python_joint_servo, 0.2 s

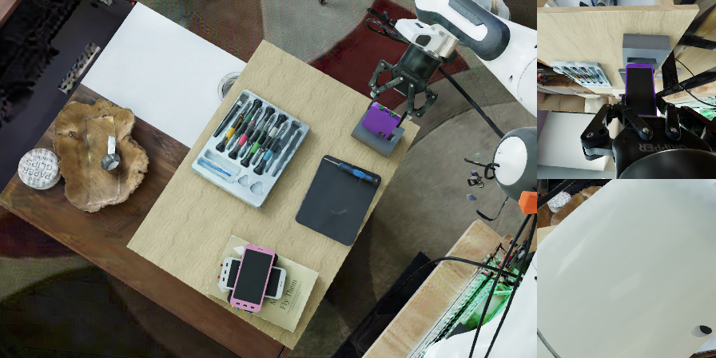R joints -64 56 22 -79 12 90 -149, 450 -310 371, -10 78 -62, -99 -14 -3, 67. Camera 331 192 1643, 16 -17 -97, -74 -68 0
arm.servo_j([-1.115, 0.970, 0.388, -1.383, 0.217, 1.575, -2.602])
arm.gripper.move(0.067)

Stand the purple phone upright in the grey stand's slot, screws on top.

arm.servo_j([-1.114, 0.966, 0.383, -1.361, 0.186, 1.556, -2.584])
arm.gripper.move(0.026)
